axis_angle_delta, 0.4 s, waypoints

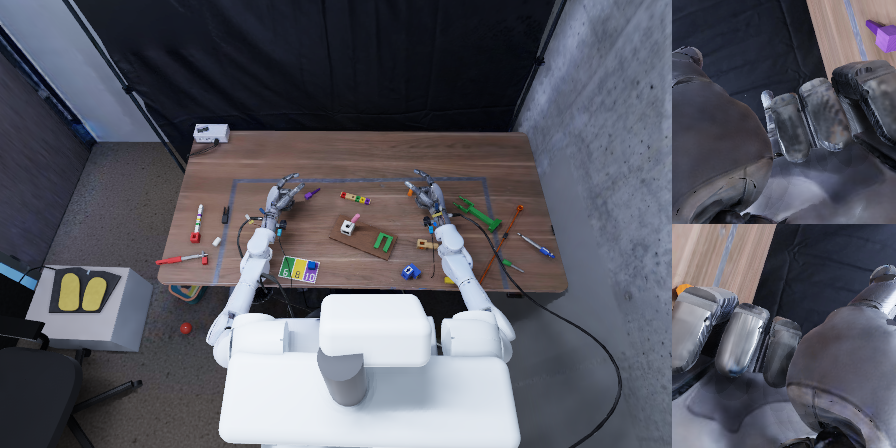R 662 -207 144, 50 86 6, -78 41 47, 95, tips -66 -112 238, -66 -225 237, -25 -147 137, -3 -149 133, 15 -155 126. L 647 194 166, 38 -92 10, 83 29 -48, 69, tips -80 128 229, -83 211 228, -35 153 129, -16 156 127, 5 164 120. Camera -160 41 1321, 48 2 -88, -1 -100 -2

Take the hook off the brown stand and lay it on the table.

left position: -8.7 -7.3 1.5; rotation: 0.71 -0.59 -0.37 27.0; gripper: 3.4; thumb: 0.8 1.8 -0.1; index: 1.0 -2.1 0.0
